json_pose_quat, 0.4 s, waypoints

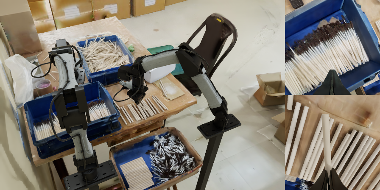R 301 -17 63, 6 2 -100, 44 -90 1, 5. L 314 268 271, 36 -17 -91, -43 -90 0, 0. Camera -587 363 981, 68 -31 -67, -42 -91 0
{"right": {"position": [0.301, -0.017, 0.063], "rotation": [0.003, -0.974, -0.226, -0.029], "gripper": 0.005}, "left": {"position": [0.314, 0.268, 0.271], "rotation": [0.045, 0.955, -0.215, 0.201], "gripper": 0.000}}

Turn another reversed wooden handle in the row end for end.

{"right": {"position": [0.300, 0.032, 0.061], "rotation": [0.028, -0.998, -0.053, -0.022], "gripper": 0.000}, "left": {"rotation": [0.047, 0.955, -0.211, 0.201]}}
